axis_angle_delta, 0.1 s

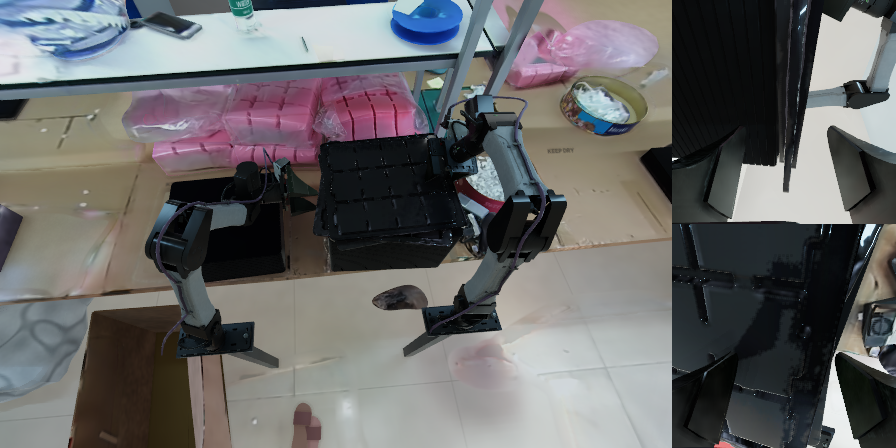R 373 -331 1035, 33 26 -91, 10 -97 -24, 87. L 342 48 1013, 10 -99 -11, 0 -11 99, 73. Camera -159 3 1767, 48 -2 -88, -8 -100 -2

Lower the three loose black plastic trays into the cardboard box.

right position: -1.0 4.4 -0.4; rotation: 0.54 0.82 -0.18 2.0
left position: -0.1 0.1 0.3; rotation: 0.51 -0.83 0.20 0.7; gripper: 7.2
